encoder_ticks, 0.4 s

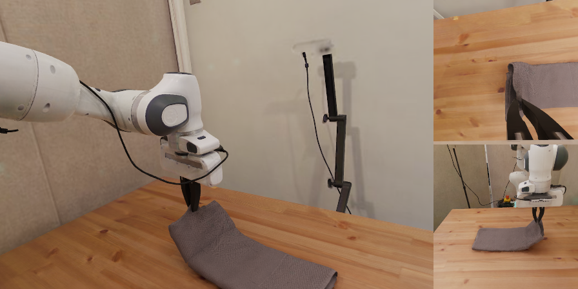R joints -10 13 8 -98 2 111 51, 627 -25 138, 1 7 -100, -16 -98 -7, 9. Camera 80 -545 500, 77 59 -27, 57 -81 -12
1930,2198,2135,929,2068,3314,2624,9

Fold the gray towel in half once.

1823,2185,2092,1030,2206,3173,2441,0
